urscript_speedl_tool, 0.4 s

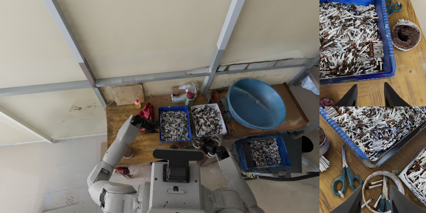R 296 1306 421, -50 67 55, 65 -13 75, 30. L -21 1262 500, 67 74 -6, -6 -3 -100, 31. Camera 1432, 0 87 49, 100 0 0

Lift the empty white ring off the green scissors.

speedl(in_tool([-0.022, -0.012, 0.028, 0.47, -0.18, -0.36]), a=5) # right
rq_move(168) # right
speedl(in_tool([-0.014, 0.003, -0.016, 0.01, 0.01, -0.02]), a=5) # left
rq_move(164) # left
